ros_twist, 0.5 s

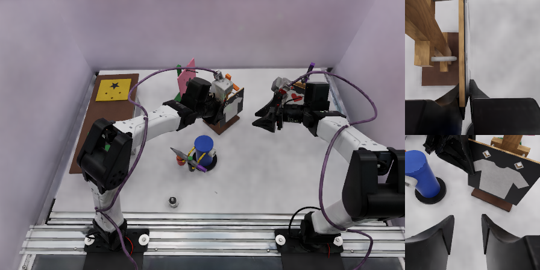R 358 -158 173, 32 91 -26, 94 -33 -1, 38. L 407 -41 126, 52 -64 -56, -73 -68 10, 5. Camera -133 7 827, 54 2 -84, 1 -100 -3

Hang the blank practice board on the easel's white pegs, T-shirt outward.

right_twist: {linear: {x: -0.001, y: 0.001, z: 0.001}, angular: {x: 0.01, y: 0.00, z: 0.00}}
right_gripper: {position: 0.038}
left_twist: {linear: {x: 0.012, y: 0.010, z: 0.001}, angular: {x: 0.01, y: -0.02, z: -0.01}}
left_gripper: {position: 0.000}
